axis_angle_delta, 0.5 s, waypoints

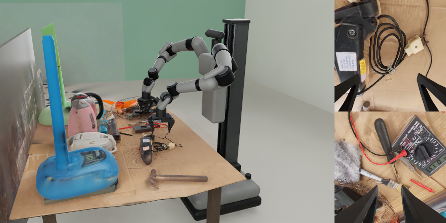R 378 -179 106, 3 -5 -100, 80 60 -1, 36. L 398 183 114, 1 1 -100, -100 8 -1, 89. Camera 914 1700 813, -32 -88 -34, -94 34 0

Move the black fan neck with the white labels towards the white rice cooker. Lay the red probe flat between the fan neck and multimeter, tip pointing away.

right position: 8.9 -0.5 -2.8; rotation: -0.05 -0.07 1.00 38.9; gripper: 3.5
left position: 7.0 -1.6 -1.8; rotation: -0.09 0.11 -0.99 5.5
